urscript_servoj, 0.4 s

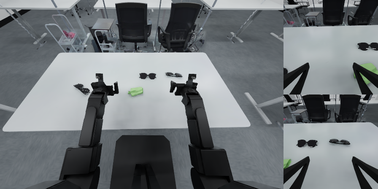R joints 4 5 0 -107 -6 0 32, 554 -217 165, 94 3 -34, 3 -100 -3, 99. L joints -4 -6 1 105 6 -1 -34, 556 234 152, 92 -1 -39, -1 -100 -1, 99. Torso joints 39. Base. Camera 219 27 590, 50 -1 -87, 0 -100 1
servoj([0.0753, 0.0791, -0.0072, -1.8641, -0.1089, 0.0041, 0.5638]) # right
rq_move(3) # right
servoj([-0.0669, -0.1028, 0.0260, 1.8330, 0.0991, -0.0143, -0.5931]) # left
rq_move(2) # left
set_torso([0.039])
set_base([0.000, 0.000, 0.0000])

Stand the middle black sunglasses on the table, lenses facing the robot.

set_base([0.020, 0.003, 0.0000])
